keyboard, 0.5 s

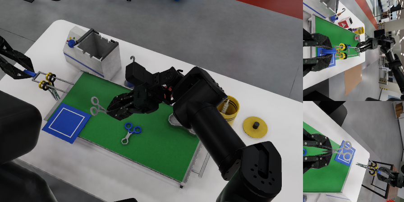R -121 825 507, -78 62 3, -1 -6 100, 9. L -373 774 612, 82 42 -39, -43 1 -90, 14. Camera 1007, 0 83 55, 100 0 0

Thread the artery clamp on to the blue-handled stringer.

R> a65 r11 w22 i2 e18 j25 x9 L> x14
